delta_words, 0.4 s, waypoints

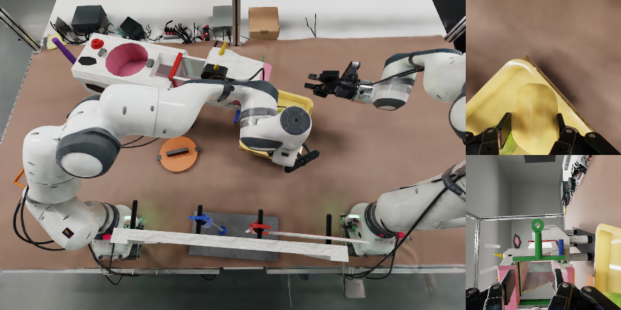R 286 766 595, -97 0 25, 0 100 -1, 47. L 168 814 334, 8 97 22, -86 18 -48, 52. Camera 1040, -2 94 35, 100 2 0

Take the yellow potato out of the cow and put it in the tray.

R right 0 close 1 L right 30 down 51 away 39 tipaway 2 ccw 1 tipleft 1 close 40
